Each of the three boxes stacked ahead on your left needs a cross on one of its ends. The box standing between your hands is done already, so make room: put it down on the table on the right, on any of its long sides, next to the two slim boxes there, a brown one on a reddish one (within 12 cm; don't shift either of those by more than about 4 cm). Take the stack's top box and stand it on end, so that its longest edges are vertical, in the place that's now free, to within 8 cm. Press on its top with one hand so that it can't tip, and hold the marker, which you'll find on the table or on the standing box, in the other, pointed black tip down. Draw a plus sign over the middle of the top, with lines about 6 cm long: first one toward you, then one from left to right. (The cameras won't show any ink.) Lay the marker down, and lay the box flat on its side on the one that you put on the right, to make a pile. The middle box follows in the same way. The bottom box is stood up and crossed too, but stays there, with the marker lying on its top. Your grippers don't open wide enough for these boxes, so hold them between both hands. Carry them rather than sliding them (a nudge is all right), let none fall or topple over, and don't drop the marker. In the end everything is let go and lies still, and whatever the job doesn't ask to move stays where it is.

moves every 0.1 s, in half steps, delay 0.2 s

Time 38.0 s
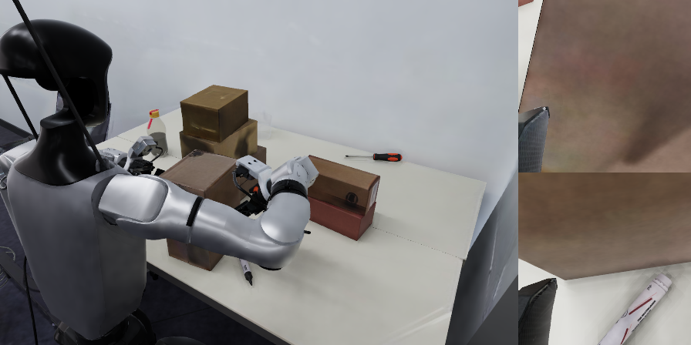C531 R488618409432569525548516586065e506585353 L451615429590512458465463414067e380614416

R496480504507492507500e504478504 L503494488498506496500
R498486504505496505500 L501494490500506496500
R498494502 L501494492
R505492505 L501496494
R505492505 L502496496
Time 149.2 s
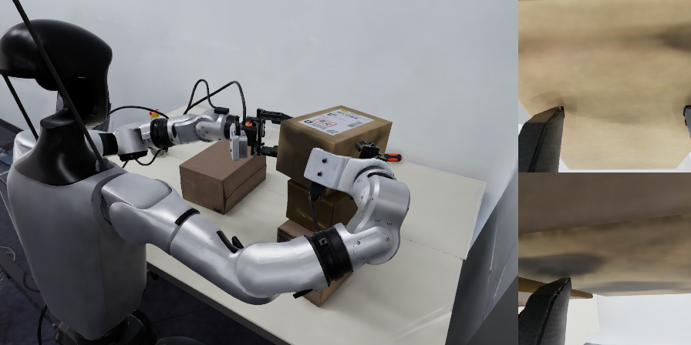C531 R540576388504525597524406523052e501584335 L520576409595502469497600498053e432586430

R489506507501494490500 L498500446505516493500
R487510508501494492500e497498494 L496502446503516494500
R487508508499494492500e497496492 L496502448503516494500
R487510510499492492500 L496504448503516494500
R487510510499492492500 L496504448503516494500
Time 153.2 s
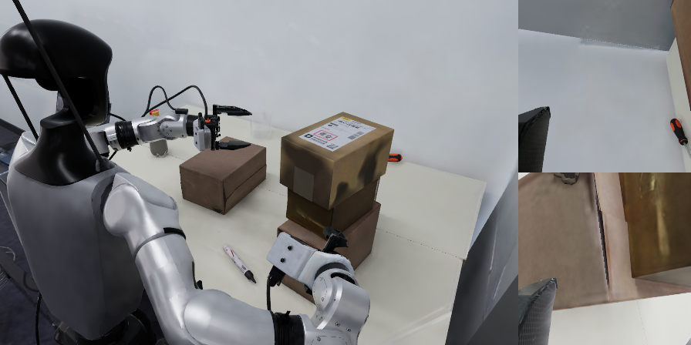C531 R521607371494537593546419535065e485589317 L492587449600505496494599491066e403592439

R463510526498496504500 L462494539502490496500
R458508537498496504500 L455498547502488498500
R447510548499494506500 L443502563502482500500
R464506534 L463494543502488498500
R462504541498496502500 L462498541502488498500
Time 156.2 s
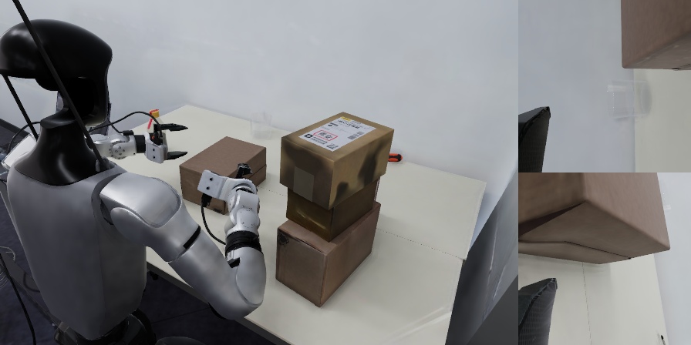C531 R487618442485528595531410532065e492611352 L450615486588515545490599487066e381597432

R513544561510508479500 L498556502496488504500
R509536545506506483500 L500542502498492504500
R510532535504504483500 L498536502498492504500
R510524531506504485500 L500534500500492504500
R508522531507502487500 L502532498500492502500
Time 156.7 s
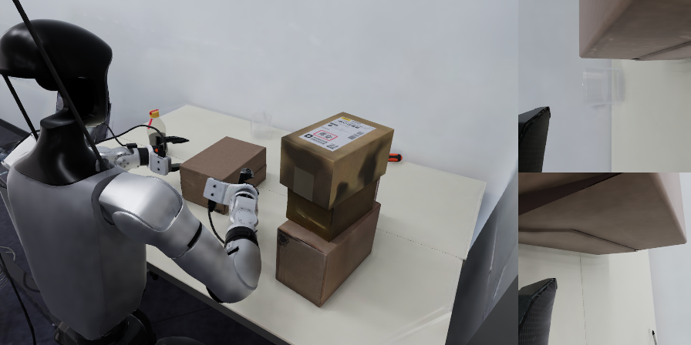C531 R490627452494526596522406526065e490612361 L450625486584518551489598483066e383601430

R507518525505502489500 L502526500500494502500
R505514522505500489500 L502520500
R500508518505500491500 L500520500500496504500
R498506516505500491500 L498516500
R498502516505500493500 L500514500
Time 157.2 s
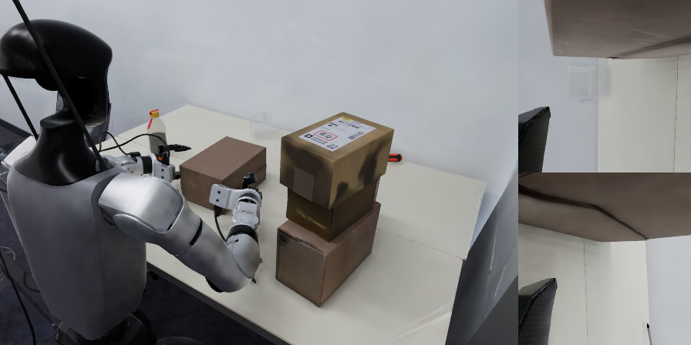C531 R493632456499524597517404524065e489612366 L451630486582520554489598481066e385603430

R498500518505500493500 L502514498500498502500
R496500519505500493500 L502516498
R494498515505498493500 L500510500
R491494509504496496500 L498506500
R491490507504496496500 L498504502
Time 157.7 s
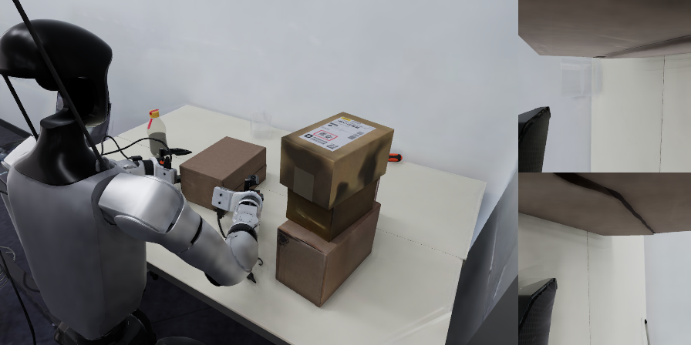C531 R494634458502523597515404523065e488612368 L451632485581520554489597480066e385604429

R489488507504496498500 L498504502
R491488507504496496500 L498504502
R491488507504496498500
R493490507
R495492505
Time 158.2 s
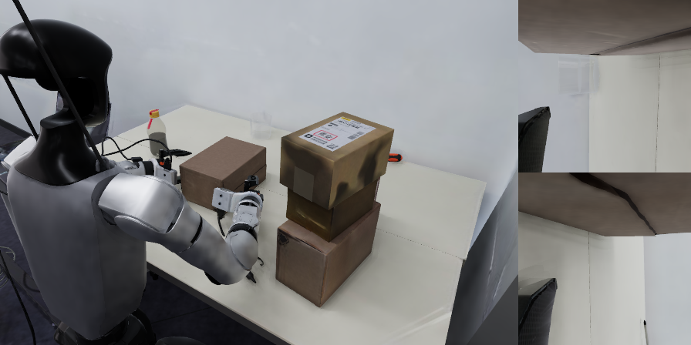C531 R494634458501523597513404523065e488612369 L451633485581521555489597480066e386604429

R496496502
hold
hold
R489498507 L511498493
R479498512 L520498486
R470498518500498500500 L532498478
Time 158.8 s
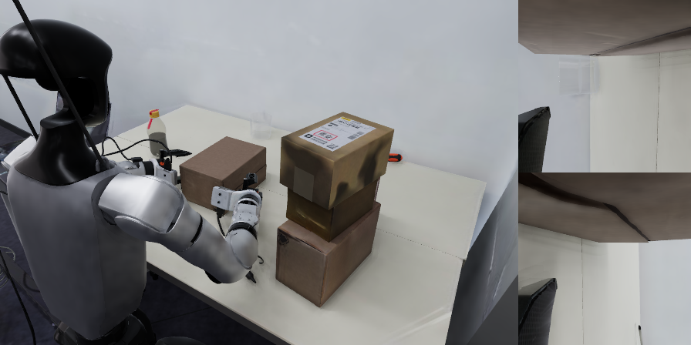C531 R492633459500521598513403521065e487612370 L452632485581520555489598481066e386605429

R466500520 L535502474498500500500
R456496519502492502500 L540502465496506496500
R455496513502490502500 L540500463495512495500
R451494510502484504500 L542498459495516493500
R441492511503482506500 L547498452493520493500
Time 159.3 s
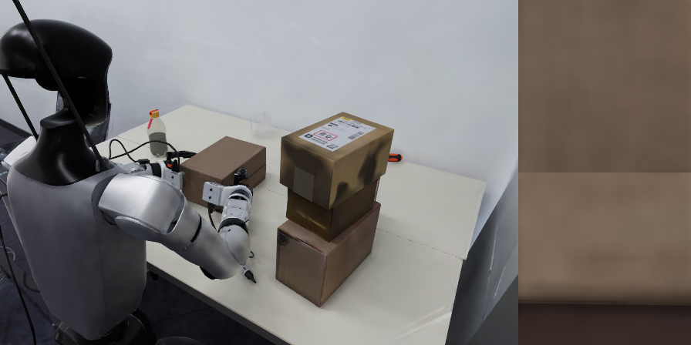C531 R488632463499520598513403520065e485613373 L457632482581520556489598481066e387606429

R437490511505480507500 L550496448493522491500
R433488512505478507500 L552496446493524491500
R433488510505478505500 L550496446493522491500
R433488510505478505500 L548496446493522491500
R432480508505478505500 L546488448493522491500
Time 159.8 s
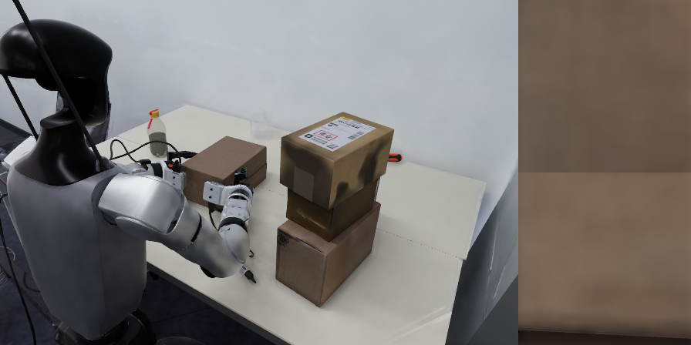C531 R488632463500520598513403520065e485612373 L457632482580520556489598481066e388606429

R434472508505478507500 L546480448493522491500
R434466508505478507500 L546472448493522491500
R434460508507478507500 L544466449493522489500
R437464509507480507500 L544472449495522489500
R437472509507480507500 L546480448495524489500
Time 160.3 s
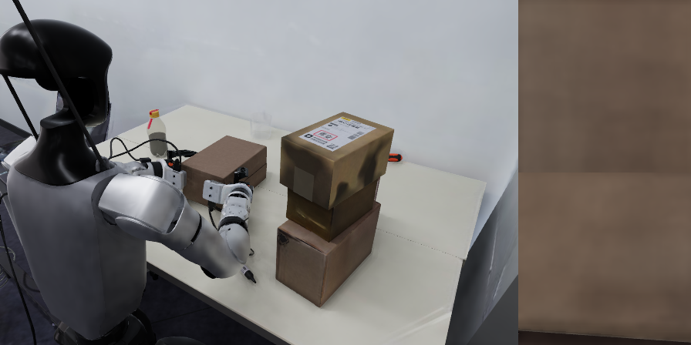C531 R488631463500522598512403521065e485612373 L457630482580521556488597481066e387606429

R437478509507480505500 L546484448495524489500
R437478509507478505500 L546486448495524489500
R437478509507478507500 L547486450495522489500
R437478509509478507500 L547486450495522489500
R437478509509478505500 L547486450495522489500
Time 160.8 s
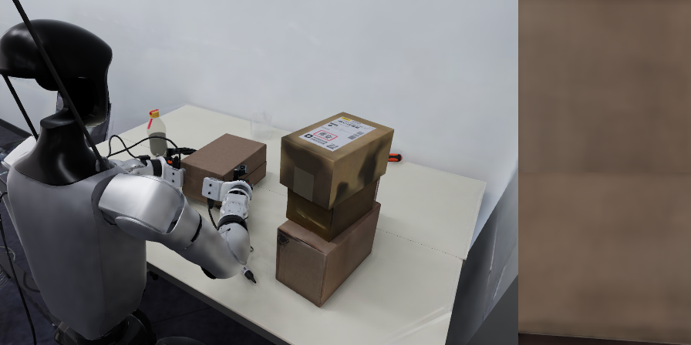C531 R488630463500522598513403522065e486612372 L457630482580521556488597481066e385604429

R437478509509478505500 L547486450495522489500
R438464505503476510500 L546470446489526491500
R440448501497474512500 L544454443483530494500
R442424487486470518500 L540430431474532499500
R447410476480470522500 L537414421466534504500
R446406468475468527500 L530406414462532506500
R445406464475468529500 L524408413460528507500
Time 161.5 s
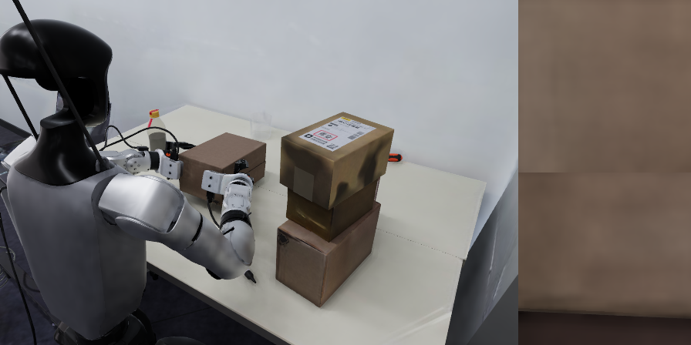C531 R487621459492534594519408535065e490610371 L456621478581534547480592468066e382599431

R445416460475468529500 L518416413460526507500
R447422456475470529500 L516422412460526505500
R446432454473474529500 L510430414458526505500
R446438452471476530500 L504436415458526505500
R446448452469478530500 L502444417456526505500
